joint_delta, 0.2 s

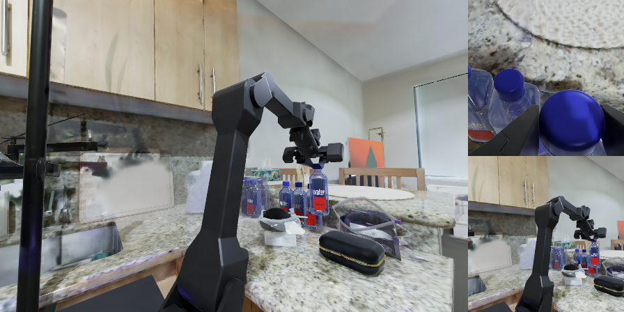R joints 13 106 96 -26 2 1, 525 110 256, 80 14 -58, 17 -99 0, 27. Camera -96 -198 274, 62 78 4, 79 -62 -3

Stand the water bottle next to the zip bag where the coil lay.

R473406403503498499473
